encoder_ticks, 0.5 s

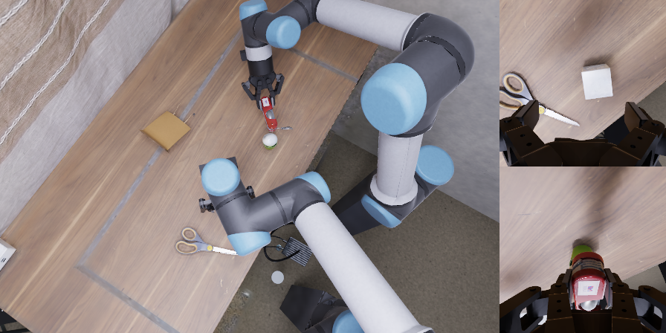R joints -200 -67 94 -85 -76 21, 508 -227 128, -41 40 -82, -71 -70 1, 29. L joints -213 -93 118 -115 -90 12, 434 122 184, 0 0 -100, -71 -70 0, 85. Camera 288 256 1132, 15 -26 -95, -87 -50 0
-227,1284,3121,1083,1183,2291,29,-378,988,3394,739,1023,2182,85

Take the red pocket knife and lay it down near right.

-300,1284,3124,1105,1148,2224,0,-378,988,3394,739,1023,2182,85
